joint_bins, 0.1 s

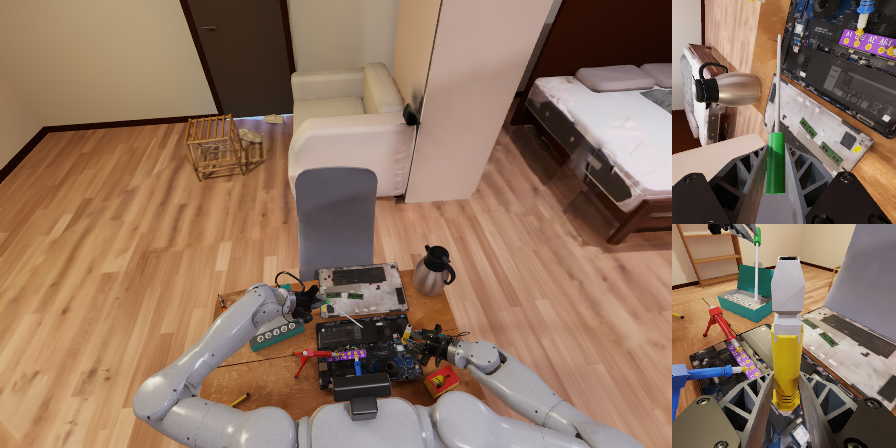R joints -5 21 -31 -130 55 -4 25, 296 -197 206, 55 70 -46, 78 -62 -1, 18. L joints 19 -22 -15 -114 7 -21 -42, 424 74 274, 30 -70 -65, -26 60 -76, 14. Camera -90 41 1251, 66 -3 -75, -9 -100 -3

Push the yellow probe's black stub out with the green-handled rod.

130 123 129 128 130 129 126 0 129 129 128 130 126 128 127 0
